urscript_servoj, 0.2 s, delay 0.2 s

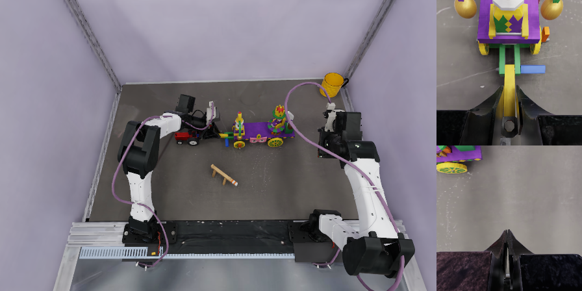R joints -4 58 57 -51 -1 0, 248 -320 180, 60 -3 -80, -5 -100 0, 0. L joints -17 119 78 -15 57 51, 403 49 54, 3 -89 -46, -100 -4 2, 14. Camera -162 12 954, 49 4 -87, 0 -100 -4
servoj([-0.0639, 1.0128, 0.9877, -0.8849, -0.0147, -0.0061]) # right
rq_move(255) # right
servoj([-0.3041, 2.0780, 1.3560, -0.2686, 0.9956, 0.8986]) # left
rq_move(215) # left

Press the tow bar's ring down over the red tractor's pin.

servoj([-0.3060, 2.0871, 1.3558, -0.2579, 0.9859, 0.8999]) # left
rq_move(221) # left
